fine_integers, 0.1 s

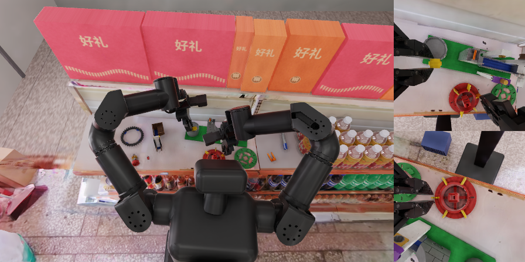R 360 -69 55, 0 0 -100, 92 40 0, 12. L 455 118 106, -2 -25 -97, -99 -12 5, 21. Camera -167 46 1088, 53 3 -85, 8 -100 1
35973,-6910,5514,-17227,-26229,11,1182,45538,11818,10553,22023,-19318,2301,2082

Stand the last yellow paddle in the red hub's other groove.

35974,-6912,5513,-17235,-26228,22,1269,45153,9049,10297,19526,-19806,3677,1002
